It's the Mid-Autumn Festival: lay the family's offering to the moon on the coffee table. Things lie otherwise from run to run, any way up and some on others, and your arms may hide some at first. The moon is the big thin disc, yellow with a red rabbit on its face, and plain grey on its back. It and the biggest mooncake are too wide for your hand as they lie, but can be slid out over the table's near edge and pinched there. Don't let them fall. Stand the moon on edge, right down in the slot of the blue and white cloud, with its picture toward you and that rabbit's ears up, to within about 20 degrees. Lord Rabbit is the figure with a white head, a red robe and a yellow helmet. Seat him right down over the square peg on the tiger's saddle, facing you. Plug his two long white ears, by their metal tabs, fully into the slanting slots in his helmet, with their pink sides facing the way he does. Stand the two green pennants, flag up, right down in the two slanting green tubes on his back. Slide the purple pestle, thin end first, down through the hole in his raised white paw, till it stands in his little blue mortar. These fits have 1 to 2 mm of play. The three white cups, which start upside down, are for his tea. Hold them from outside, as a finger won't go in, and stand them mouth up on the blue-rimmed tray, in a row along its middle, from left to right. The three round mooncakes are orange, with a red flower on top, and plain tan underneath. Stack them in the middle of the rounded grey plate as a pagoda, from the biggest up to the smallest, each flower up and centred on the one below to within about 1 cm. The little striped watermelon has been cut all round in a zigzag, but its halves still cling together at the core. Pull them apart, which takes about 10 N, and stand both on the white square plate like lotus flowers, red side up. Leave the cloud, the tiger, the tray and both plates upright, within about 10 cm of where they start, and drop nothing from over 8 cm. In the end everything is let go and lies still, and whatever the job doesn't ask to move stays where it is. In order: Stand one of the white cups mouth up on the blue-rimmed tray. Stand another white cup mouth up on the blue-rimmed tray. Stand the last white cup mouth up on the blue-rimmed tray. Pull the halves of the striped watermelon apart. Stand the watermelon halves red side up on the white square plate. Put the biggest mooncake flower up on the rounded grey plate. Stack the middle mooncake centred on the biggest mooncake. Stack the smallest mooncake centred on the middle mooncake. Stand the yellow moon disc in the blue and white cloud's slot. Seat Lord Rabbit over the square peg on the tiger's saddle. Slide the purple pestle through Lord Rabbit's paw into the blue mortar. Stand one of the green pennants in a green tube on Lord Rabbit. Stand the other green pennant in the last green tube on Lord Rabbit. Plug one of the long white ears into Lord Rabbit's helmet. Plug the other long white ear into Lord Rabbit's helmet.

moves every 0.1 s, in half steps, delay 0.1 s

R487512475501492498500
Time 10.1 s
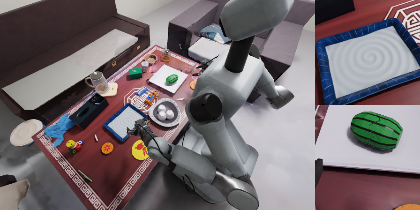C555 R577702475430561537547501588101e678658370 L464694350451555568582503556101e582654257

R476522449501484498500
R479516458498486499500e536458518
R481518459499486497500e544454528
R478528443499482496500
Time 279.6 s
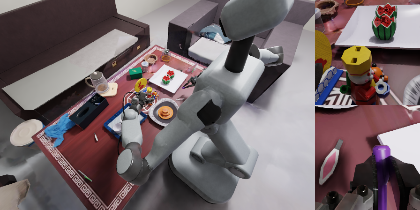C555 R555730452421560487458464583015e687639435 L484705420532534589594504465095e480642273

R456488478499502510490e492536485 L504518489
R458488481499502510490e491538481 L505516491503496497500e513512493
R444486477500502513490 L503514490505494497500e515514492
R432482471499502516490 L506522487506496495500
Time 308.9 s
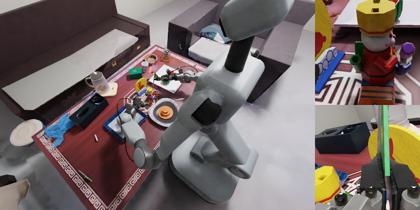C555 R491714462400506494496536593007e644686428 L475724427539532586591500458096e492671290

R483510488494504505494 L497502501497502501500
R485512489496504505494 L497502501
R484514485497504503494 L494500505
R486514490497502501494 L497502503
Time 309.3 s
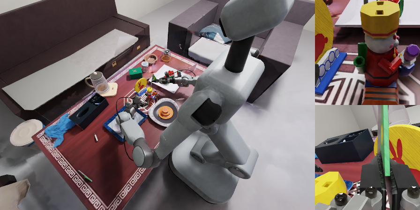C555 R487716459400503496498539592007e640689423 L475724428540533586591501458096e491670291

R490508491497502503494 L499502502498502499500
R492506493
R492508491 L497500501
R494508494499502502494 L497502501
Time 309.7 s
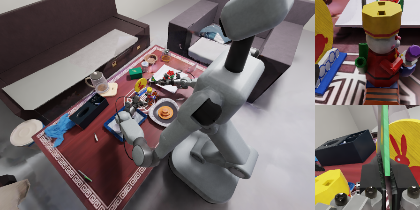C555 R486718458400501497498540592007e638690421 L475724428541533585590500457096e491670292

R493506496
R494508494497502501494 L499500502497502501500
R496502499
hold
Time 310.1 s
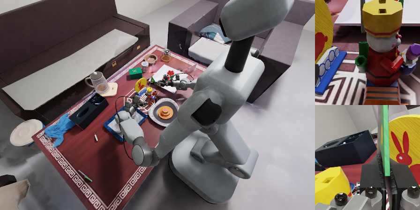C555 R484719457400500498498541591007e637691420 L474724428541534585590500457096e490670292

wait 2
R498504499
R497508497
R497508497
R497508495501498498494
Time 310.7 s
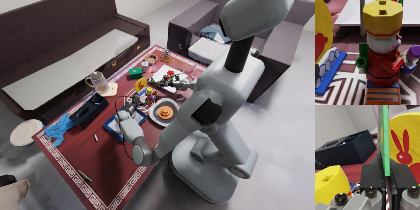C555 R484720456400500499499541591007e636691420 L474724428541534585590500456096e490670292

R497508495
R497508495
R499508497
R497504497
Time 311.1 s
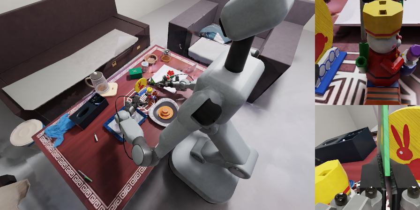C555 R484721456400501498499541591007e636691420 L474724428541534585590500456096e490670292

R497504495
R497504495
R499506496
R499504497
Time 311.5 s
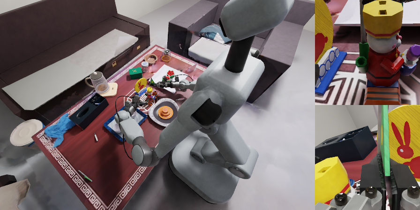C555 R484722455400501498499541591007e635691420 L474724428541534585590500456096e490670292

R497504497
R497506495
R497510495e501498509
R498514493e499498510
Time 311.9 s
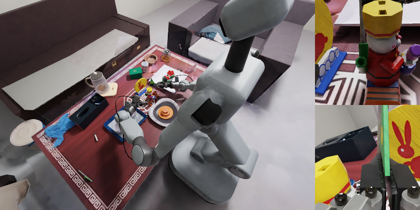C555 R483723455400500498498541591007e635691420 L474724428541534585590500456096e490670292

R497514495
R499508497
R499508497
R499510497
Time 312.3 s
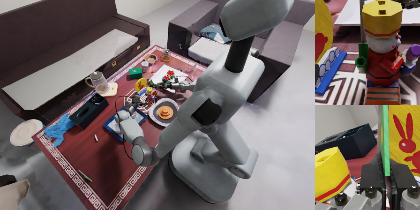C555 R483724454400500498498541591007e634691421 L474724428541534585590500456096e490670292

R497512495
R497512495
R497512495
R497510495
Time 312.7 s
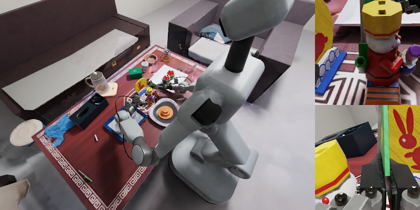C555 R482726453400500498498541591007e633692420 L474724428541534585590500456096e490670292

R497508497
R499506497
R499506497e500496513
R499506497e500496513
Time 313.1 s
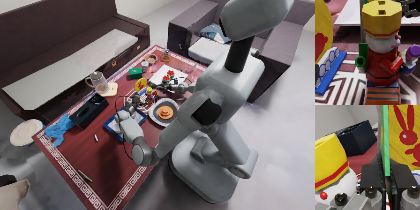C555 R482728453400500498498541591007e633692420 L474724428541534585590500456096e490670292

R499506497
R499506497
R499508497
R499508497
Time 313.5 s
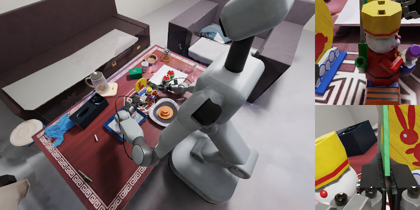C555 R481728452400500498498541591007e633691422 L474724428541534585590500456096e490670292

R500500500
hold
hold
hold
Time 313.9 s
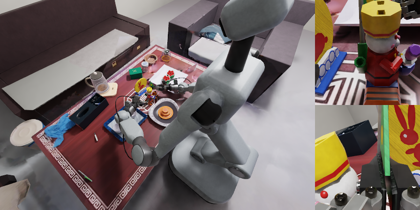C555 R481728452400500498498541591007e632691422 L474724428541534585590500456096e490670291

hold
R500500500500500500514 L485500474498492499500
R500500500499500502512 L470498447496484499500
R500500500499500502509 L476502457496488499500
R510502501 L481500461498490499500
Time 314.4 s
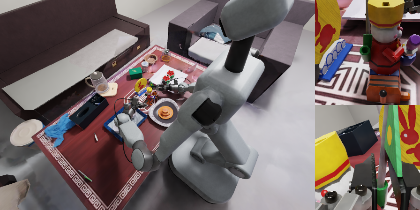C555 R482728452400500498498541591017e633691421 L470725421535536586593499463096e491667285

R518498501 L472496449499486497500
R520500502 L469502444496486499500
R527496502 L470500447496486499500
R533494502 L470496442496484499500
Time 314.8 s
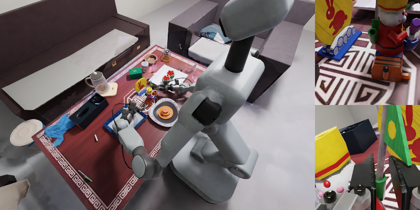C555 R485728452400500498498541591017e636691421 L465724412528537589596497471096e494663276

R537494503 L465500437496482499500e524478451
R539488502 L469500438496482499500e525480453
R544484501 L467502437497482497500
R546482501 L463500436496484499500
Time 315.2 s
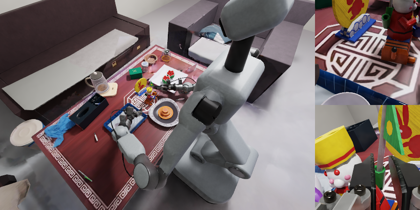C555 R493727453400500498498541591017e642689421 L457724399516540590599495484096e497657267

R527488502 L463502436496482499500
R508494500 L466502435494482498500
R500496500 L468504434494484498500
L466502435496484499500
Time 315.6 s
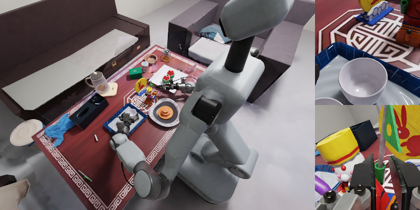C555 R497725453400500498498541591017e646687420 L450724386506543590600494496096e499649259

L464506434496482499500
L464506434494482498500e517470472
L466506435494482498500e518472474
L464506434496482499500
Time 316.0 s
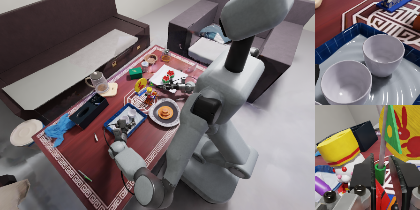C555 R497725453400500498498541591017e646687420 L442725373495546589599493509096e501641253

L464508432496482501500
L462510432494482500500
L464510432494482498500
L462510432496482499500
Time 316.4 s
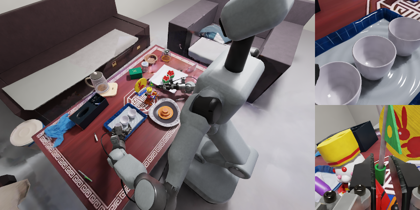C555 R497725453400500498498541591017e646687420 L435726360484548586597493522096e502635250

L462512432494482498500
L462514432494482498500
L462512432496482499500e518492489
L463514430494482498500e521498488
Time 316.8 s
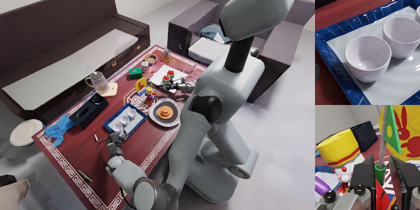C555 R497725453400500498498541591017e646687420 L427728347474551582594493534096e503630248

L462514432494482498500
L460512433496482501500
L462516432496480501500
L463516430496480499500
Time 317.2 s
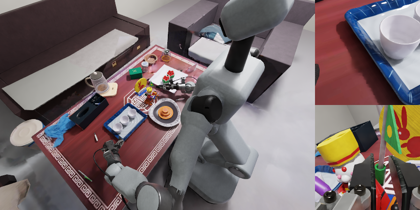C555 R497725453400500498498541591017e646687420 L420731334465554576589494546096e506629246

L462516432496482499500
L460518431494482498500
L463518430494482498500
L463516430496482499500e518516497
